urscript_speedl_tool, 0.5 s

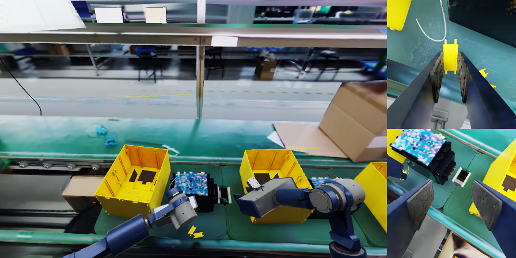R 176 600 343, -29 81 51, 87 0 49, 49. L -71 795 335, -5 98 17, 95 -1 32, 17. Base. Camera 854, 0 65 76, 100 0 0

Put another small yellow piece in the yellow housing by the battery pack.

speedl(in_tool([0.000, 0.000, 0.000, 0.00, 0.00, 0.00]), a=5) # right
rq_move(112) # right
speedl(in_tool([0.073, -0.018, -0.192, -0.09, 0.13, -0.07]), a=5) # left
rq_move(218) # left
set_base([0.000, 0.000, 0.000])
